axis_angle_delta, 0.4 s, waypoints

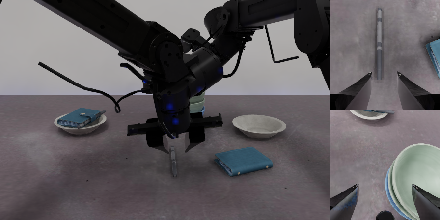R 514 -36 128, 33 59 -73, 94 -29 18, 68. L 306 -20 64, 54 -7 -84, 3 -99 10, 31. Camera -319 -10 353, 95 2 -32, 2 -100 0

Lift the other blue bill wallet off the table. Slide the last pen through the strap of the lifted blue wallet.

right position: -6.0 -5.4 -3.0; rotation: -0.10 0.14 0.98 16.5; gripper: 8.8
left position: 0.1 0.4 -0.2; rotation: 0.83 -0.27 0.48 1.2; gripper: 3.0
